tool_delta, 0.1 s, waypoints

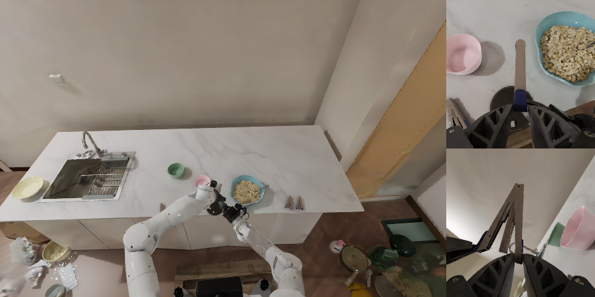R -48 1122 667, -66 -24 72, 14 89 42, 7. L -59 1071 654, 17 83 52, 95 0 -31, 16. Camera 1250, -1 72 69, 100 2 0

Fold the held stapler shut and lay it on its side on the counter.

R501499500500501501493 L496499506500500500493
